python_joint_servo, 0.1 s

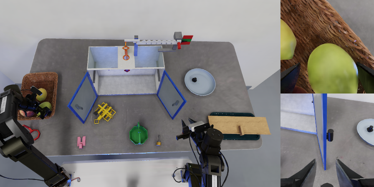R joints -11 28 33 -36 -22 -13, 232 -282 196, 82 22 -52, 25 -97 -1, 30. L joints 31 112 83 -54 18 65, 361 454 55, 22 -23 -95, -58 -81 6, 85. Camera 7 -18 1002, 42 -6 -91, -3 -100 5
right.servo_j([-0.194, 0.491, 0.575, -0.633, -0.381, -0.233])
right.gripper.move(0.030)
left.servo_j([0.543, 1.963, 1.450, -0.937, 0.321, 1.134])
left.gripper.move(0.085)

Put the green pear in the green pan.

right.servo_j([-0.194, 0.489, 0.583, -0.628, -0.381, -0.238])
right.gripper.move(0.031)
left.servo_j([0.543, 1.965, 1.454, -0.947, 0.321, 1.134])
